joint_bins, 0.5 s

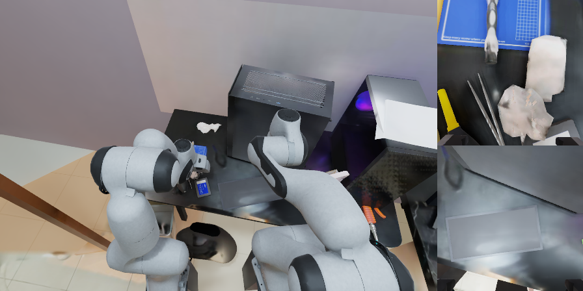R joints -1 -39 -1 -158 1 120 45, 330 -234 309, 1 2 -100, -2 -100 -2, 78. L joints -9 13 -4 -151 10 172 32, 432 118 79, 12 -2 -99, -18 -98 0, 63. Camera -157 12 1159, 56 -4 -83, -7 -100 -1

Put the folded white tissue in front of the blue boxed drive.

128 128 128 128 128 128 128 255 128 146 118 162 121 97 136 206
